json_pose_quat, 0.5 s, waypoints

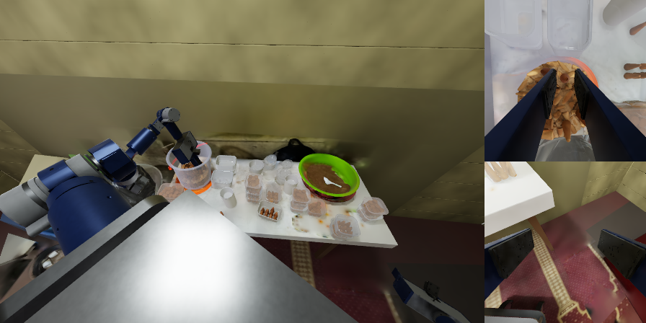R 569 -379 24, 72 3 -69, 3 -100 -2, 86. L 431 594 123, 14 -32 -94, -82 -57 7, 22. Base. Head 38 45. Camera 103 37 768, 55 44 -71, 62 -79 -1
{"right": {"position": [0.569, -0.379, 0.024], "rotation": [0.012, -0.919, -0.009, -0.395], "gripper": 0.086}, "left": {"position": [0.431, 0.594, 0.123], "rotation": [0.113, 0.875, -0.451, 0.136], "gripper": 0.022}, "base": [0.000, 0.000, 0.000], "head": [0.672, 0.783]}

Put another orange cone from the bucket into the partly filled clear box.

{"right": {"rotation": [0.013, -0.919, -0.010, -0.394]}, "left": {"position": [0.431, 0.594, 0.101], "gripper": 0.023}, "base": [0.000, 0.000, -0.001], "head": [0.670, 0.782]}
